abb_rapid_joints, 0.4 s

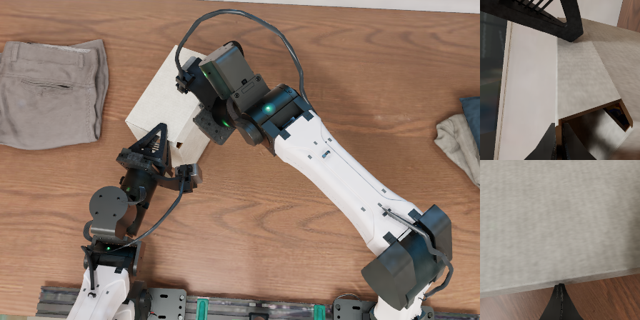R joints 45 113 105 -46 -8 -10, 356 123 224, 34 49 -80, 83 -56 1, 0. L joints -4 51 9 39 11 79, 310 199 223, 97 -24 -5, -9 -17 -98, 3. Camera 48 39 921, 29 2 -96, 6 -100 0
T_ROB_R: MoveAbsJ [44.5,113.1,105.3,-46.2,-7.7,-10.1], vmax, fine, tool0;
T_ROB_R: g_MoveTo 0.0;
T_ROB_L: MoveAbsJ [-4.3,50.7,9.1,39.0,10.8,78.9], vmax, fine, tool0;
T_ROB_L: g_MoveTo 3.2;

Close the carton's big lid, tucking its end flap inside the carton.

T_ROB_R: MoveAbsJ [44.6,112.9,103.6,-45.3,-7.5,-10.3], vmax, fine, tool0;
T_ROB_L: MoveAbsJ [-1.6,50.9,10.5,37.6,14.2,75.2], vmax, fine, tool0;
T_ROB_L: g_MoveTo 0.0;
